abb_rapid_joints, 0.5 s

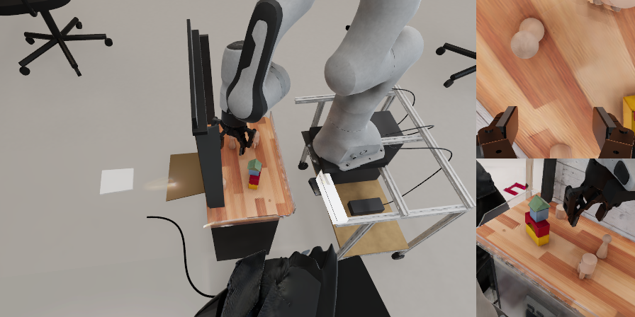R joints -66 10 62 -167 39 176 32, 334 -24 73, 10 19 -98, -86 51 1, 59. Camera 396 537 819, -8 -57 -82, -99 14 1
MoveAbsJ [-66.4,9.8,62.1,-167.1,38.5,175.9,32.3], vmax, fine, tool0;
g_MoveTo 59.0;

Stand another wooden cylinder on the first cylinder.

MoveAbsJ [-44.3,6.2,45.9,-166.6,33.6,178.5,68.1], vmax, fine, tool0;
